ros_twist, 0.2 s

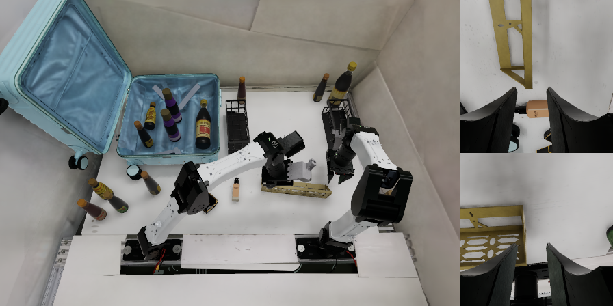R 237 -365 77, 0 -3 -100, -16 -99 3, 36. L 214 -119 112, -5 -30 -95, -99 15 1, 36. Camera -151 26 953, 50 0 -87, -1 -100 -1

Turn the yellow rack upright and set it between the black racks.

right_twist: {linear: {x: 0.000, y: 0.000, z: 0.000}, angular: {x: 0.01, y: 0.02, z: -0.01}}
right_gripper: {position: 0.036}
left_twist: {linear: {x: 0.000, y: 0.000, z: 0.000}, angular: {x: 0.00, y: 0.00, z: 0.00}}
left_gripper: {position: 0.036}
